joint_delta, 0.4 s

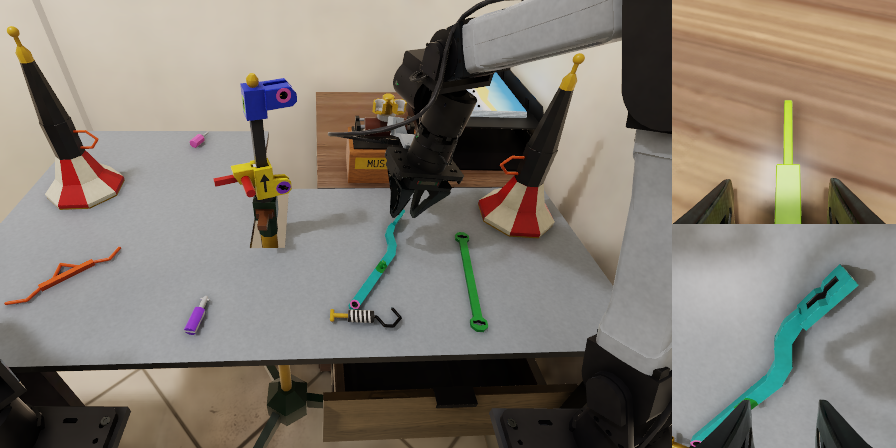R joints 23 109 80 -57 -11 11, 326 -135 68, -1 21 -98, 21 -96 -21, 32. L joints 53 91 25 9 -41 -43, 88 610 22, -27 73 -63, 94 33 -1, 47. Camera -166 -14 465, 75 -2 -66, -1 -100 3

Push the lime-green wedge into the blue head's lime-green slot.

R500500500500500500501 L504509496516522509501
